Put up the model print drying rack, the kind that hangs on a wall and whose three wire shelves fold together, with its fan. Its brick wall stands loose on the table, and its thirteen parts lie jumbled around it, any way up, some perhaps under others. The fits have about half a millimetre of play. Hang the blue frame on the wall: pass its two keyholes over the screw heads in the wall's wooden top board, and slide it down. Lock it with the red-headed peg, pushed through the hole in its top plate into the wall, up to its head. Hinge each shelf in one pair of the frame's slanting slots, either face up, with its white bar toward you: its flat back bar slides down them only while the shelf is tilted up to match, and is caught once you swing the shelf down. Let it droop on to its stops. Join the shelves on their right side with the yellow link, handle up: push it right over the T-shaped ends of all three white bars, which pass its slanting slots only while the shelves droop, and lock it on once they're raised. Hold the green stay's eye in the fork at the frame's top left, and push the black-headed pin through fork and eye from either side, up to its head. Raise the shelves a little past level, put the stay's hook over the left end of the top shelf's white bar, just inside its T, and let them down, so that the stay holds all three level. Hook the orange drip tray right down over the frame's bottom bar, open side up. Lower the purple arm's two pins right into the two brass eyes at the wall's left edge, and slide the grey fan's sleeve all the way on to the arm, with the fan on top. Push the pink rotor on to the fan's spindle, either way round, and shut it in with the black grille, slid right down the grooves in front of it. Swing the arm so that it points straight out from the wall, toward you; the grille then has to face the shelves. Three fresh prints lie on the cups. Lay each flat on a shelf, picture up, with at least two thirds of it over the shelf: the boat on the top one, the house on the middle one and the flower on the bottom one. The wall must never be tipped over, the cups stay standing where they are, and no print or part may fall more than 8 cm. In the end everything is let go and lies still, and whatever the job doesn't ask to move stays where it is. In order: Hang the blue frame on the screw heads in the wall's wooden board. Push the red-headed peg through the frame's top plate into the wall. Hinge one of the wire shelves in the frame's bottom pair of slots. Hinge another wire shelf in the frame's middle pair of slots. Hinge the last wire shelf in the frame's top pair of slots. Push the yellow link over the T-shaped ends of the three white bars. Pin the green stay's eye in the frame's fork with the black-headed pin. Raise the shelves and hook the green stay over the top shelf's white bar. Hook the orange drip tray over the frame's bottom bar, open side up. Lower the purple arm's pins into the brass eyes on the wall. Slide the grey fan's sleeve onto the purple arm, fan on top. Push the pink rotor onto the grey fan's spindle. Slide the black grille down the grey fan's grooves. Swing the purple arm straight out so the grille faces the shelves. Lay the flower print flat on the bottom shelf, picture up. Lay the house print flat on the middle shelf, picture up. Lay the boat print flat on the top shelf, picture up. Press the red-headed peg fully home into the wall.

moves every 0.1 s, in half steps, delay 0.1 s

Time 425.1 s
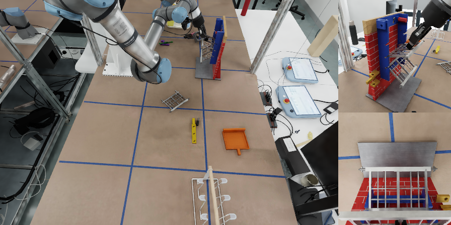C555 R564686522554584493512500599006 L544680592536550421409500458021

R490526501495500454494
R490526501495502454494
R492526501495502454494
R492526501495500454494
R494528499495500452494
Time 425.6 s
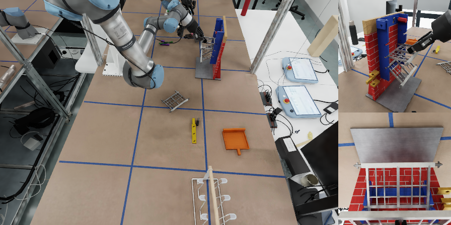C555 R564690523573568491513500599006 L544680592536550421409500458021

R496528498495500452494
R498528498495500452494
R500530498494500450494
R500528498495500452494
R502528498495500452494
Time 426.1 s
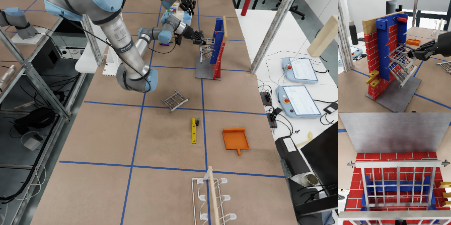C555 R564694523587548489512499599006 L544680592536550421409500458021

R502524498495500458494
R502520496496500464494
R500514496497500476514
R498510496498500484512
R498506496499500492512
